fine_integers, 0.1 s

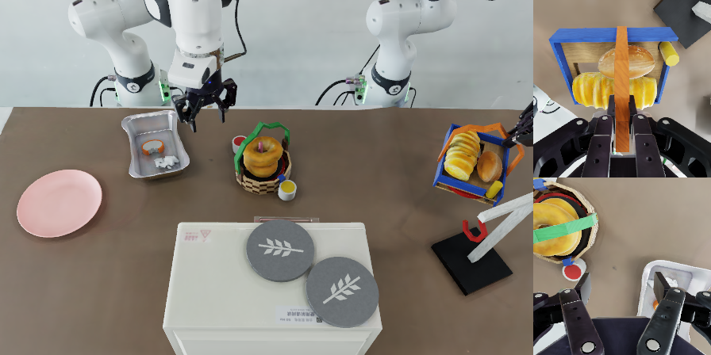R 394 -141 196, 2 -1 -100, 45 -89 1, 66. L 488 502 251, -15 -27 -95, 90 -44 -2, 15. Camera 1059 -40 887, -59 4 -80, 2 100 3
39401,-14052,19631,30468,7175,259,6627,48762,50248,25096,25116,15744,-4059,1516

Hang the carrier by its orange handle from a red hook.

39403,-14033,19620,30470,7178,246,6651,50962,55320,25255,20574,20446,-3512,3
